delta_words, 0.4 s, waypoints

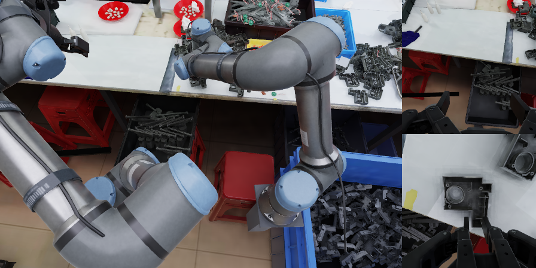R -7 898 785, 0 100 0, 95 0 30, 22. L -396 504 551, -2 87 49, 100 1 2, 88. Camera 943, -1 88 48, 100 1 0

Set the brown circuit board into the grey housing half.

R right 22 up 8 away 2 tipaway 0 open 1
